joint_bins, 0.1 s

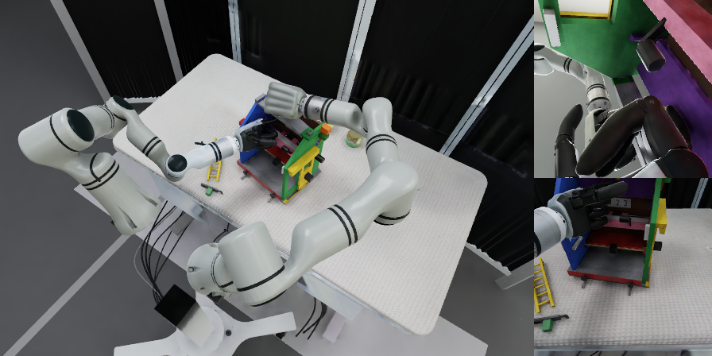R joints 66 -75 50 -57 -7 -58 -143, 458 10 279, 36 13 -93, -34 94 0, 20, tips -15 98 107, -32 117 133, -29 87 77, -41 86 60, -60 81 54. L joints -42 -107 -22 -99 51 68 -35, 423 -4 227, 27 -79 56, 96 17 -22, 96, tips 24 71 132, 41 154 140, 36 84 80, 48 85 63, 64 81 53. Camera -136 -338 976, 46 31 -83, 57 -82 0

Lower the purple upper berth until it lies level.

128 128 128 128 128 128 128 0 128 128 128 128 128 128 128 128 128 128 128 128 128 128 128 130 127 131 128 131 129 127 254 128 128 128 128 128 128 128 128 128 128 128 128 128 128 128
